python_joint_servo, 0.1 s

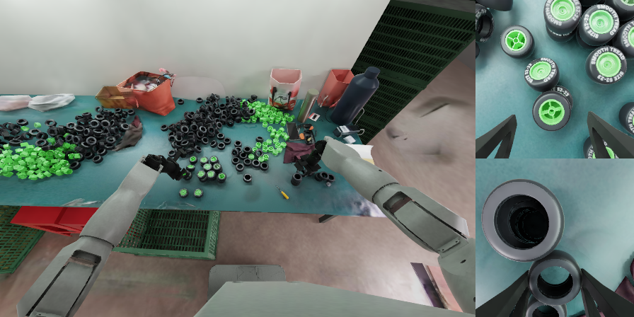R joints -39 -34 55 51 25 21 70, 615 -300 41, -13 23 -96, 89 46 -1, 50. L joints 13 40 -22 -75 2 37 45, 603 358 82, 34 -30 -89, -67 -74 0, 72. Torso joints -193. Base. Head 0 56. Camera 162 60 867, 55 0 -83, 0 -100 0
right.servo_j([-0.689, -0.599, 0.966, 0.888, 0.435, 0.367, 1.228])
right.gripper.move(0.050)
left.servo_j([0.225, 0.690, -0.390, -1.307, 0.035, 0.652, 0.781])
left.gripper.move(0.072)
torso.move(-0.193)
base.move(0.000, 0.000, 0.000)
head.move(0.000, 0.979)

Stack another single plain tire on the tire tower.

right.servo_j([-0.694, -0.645, 0.931, 0.982, 0.396, 0.289, 1.285])
right.gripper.move(0.009)
